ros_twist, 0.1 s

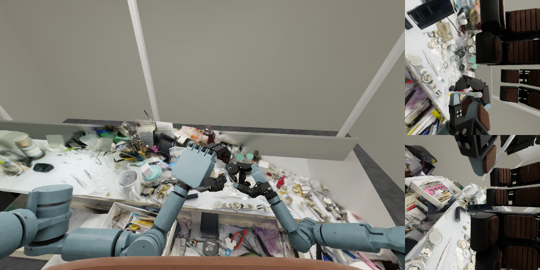R 424 -99 185, -17 89 -42, -96 -24 -12, 6, tips -72 -82 99, -69 -98 103, -44 -102 96, -14 -81 62, 5 -92 52. L 411 -63 277, 28 -55 -79, 90 -14 42, 36, tips -73 78 104, -75 122 111, -53 136 111, -12 83 62, 8 92 53. Base. Camera 57 0 698, 78 1 -63, 1 -100 -1

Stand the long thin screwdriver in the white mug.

right_twist: {linear: {x: 0.000, y: 0.000, z: 0.000}, angular: {x: 0.00, y: 0.00, z: 0.00}}
right_gripper: {position: 0.004}
right_thumb: {thumb_x: 0.000, thumb_y: 0.000, thumb_z: 0.000}
right_index: {index_x: 0.000, index_y: 0.000, index_z: 0.000}
right_middle: {middle_x: 0.000, middle_y: 0.000, middle_z: 0.000}
right_ring: {ring_x: 0.000, ring_y: 0.000, ring_z: 0.000}
right_little: {little_x: 0.000, little_y: 0.000, little_z: 0.000}
left_twist: {linear: {x: 0.018, y: -0.012, z: -0.032}, angular: {x: 0.00, y: 0.00, z: 0.00}}
left_gripper: {position: 0.036}
left_thumb: {thumb_x: 0.000, thumb_y: 0.000, thumb_z: 0.000}
left_index: {index_x: 0.000, index_y: 0.000, index_z: 0.000}
left_middle: {middle_x: 0.000, middle_y: 0.000, middle_z: 0.000}
left_ring: {ring_x: 0.000, ring_y: 0.000, ring_z: 0.000}
left_little: {little_x: 0.000, little_y: 0.000, little_z: 0.000}
cmd_vel: {linear: {x: 0.000, y: 0.000}, angular: {z: 0.00}}
